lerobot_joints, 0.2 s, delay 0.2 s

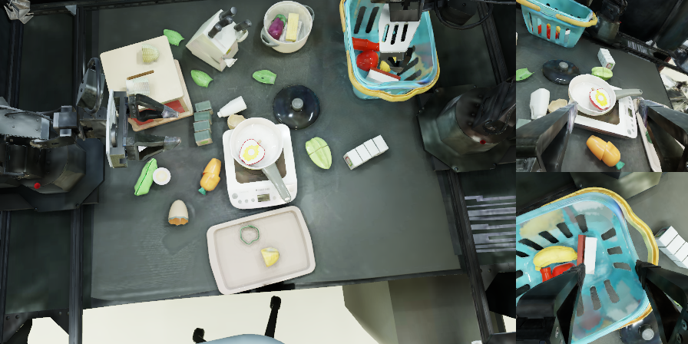R joints -33 -7 23 0 100 171, 117 -282 169, -23 -39 -89, -92 39 7, 50. L joints -1 -40 76 -7 -24 -17, 5 163 187, 2 -98 -21, -92 -10 38, 60. Camera -219 24 783, 21 -1 -98, -9 -100 -1
{"right_j1.pos": -32.7, "right_j2.pos": -6.6, "right_j3.pos": 23.2, "right_j4.pos": -0.5, "right_j5.pos": 99.5, "right_j6.pos": 170.7, "right_grip.pos": 83, "left_j1.pos": -1.0, "left_j2.pos": -40.1, "left_j3.pos": 76.4, "left_j4.pos": -6.7, "left_j5.pos": -24.4, "left_j6.pos": -16.9, "left_grip.pos": 100}

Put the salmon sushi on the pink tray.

{"right_j1.pos": -43.4, "right_j2.pos": -3.4, "right_j3.pos": 29.4, "right_j4.pos": 1.4, "right_j5.pos": 91.3, "right_j6.pos": 172.9, "right_grip.pos": 85, "left_j1.pos": -1.0, "left_j2.pos": -40.1, "left_j3.pos": 76.4, "left_j4.pos": -6.7, "left_j5.pos": -24.4, "left_j6.pos": -16.9, "left_grip.pos": 100}
